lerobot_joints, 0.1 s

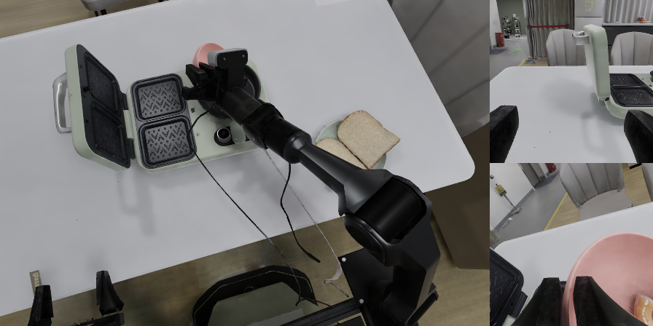R joints 28 119 -89 0 -12 29, 556 -8 188, 86 44 -26, 29 -83 -47, 8. L joints 0 -1 3 5 5 -4, 184 289 182, 100 -2 -4, -2 -100 -4, 83. Camera 146 -15 763, 30 -7 -95, -25 -97 -1
{"right_j1.pos": 28.3, "right_j2.pos": 119.5, "right_j3.pos": -89.3, "right_j4.pos": -0.3, "right_j5.pos": -12.4, "right_j6.pos": 29.3, "right_grip.pos": 9, "left_j1.pos": 0.2, "left_j2.pos": -1.3, "left_j3.pos": 3.2, "left_j4.pos": 5.3, "left_j5.pos": 4.7, "left_j6.pos": -4.4, "left_grip.pos": 100}

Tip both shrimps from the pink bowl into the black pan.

{"right_j1.pos": 27.3, "right_j2.pos": 120.7, "right_j3.pos": -90.2, "right_j4.pos": -3.2, "right_j5.pos": -12.8, "right_j6.pos": 43.9, "right_grip.pos": 0, "left_j1.pos": 0.2, "left_j2.pos": -1.3, "left_j3.pos": 3.2, "left_j4.pos": 5.3, "left_j5.pos": 4.7, "left_j6.pos": -4.4, "left_grip.pos": 100}
